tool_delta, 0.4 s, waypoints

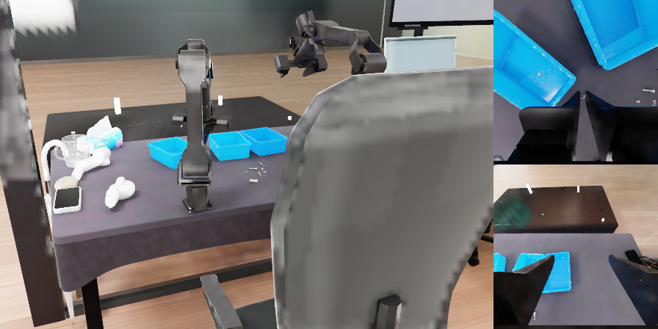R 165 251 1564, -28 66 70, 93 1 36, 85. L -142 440 1377, -1 99 10, 98 2 -18, 6. Camera 521, 0 35 94, 100 0 0

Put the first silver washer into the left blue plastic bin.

R500500500500500500500 L495434488503502459497
